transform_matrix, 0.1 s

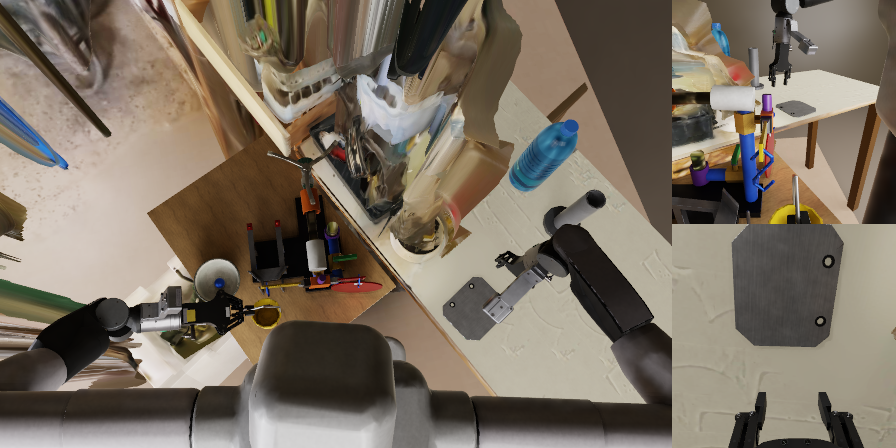R 302 -381 76, 7 1 -100, 69 72 6, 49. L 201 178 99, 13 -95 -27, -99 -15 5, 4. Camera 46 10 1223, 30 -1 -95, 3 -100 1
right matrix: -0.719 0.691 0.073 0.302 0.694 0.720 0.013 -0.381 -0.043 0.060 -0.997 0.076; gripper: 0.049
left matrix: 0.091 -0.987 0.131 0.201 -0.264 -0.151 -0.953 0.178 0.960 0.053 -0.274 0.099; gripper: 0.004

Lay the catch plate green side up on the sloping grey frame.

right matrix: -0.690 0.724 0.005 0.291 0.724 0.690 0.007 -0.377 0.002 0.008 -1.000 0.038; gripper: 0.048
left matrix: 0.089 -0.987 0.134 0.201 -0.250 -0.153 -0.956 0.167 0.964 0.051 -0.261 0.097; gripper: 0.000
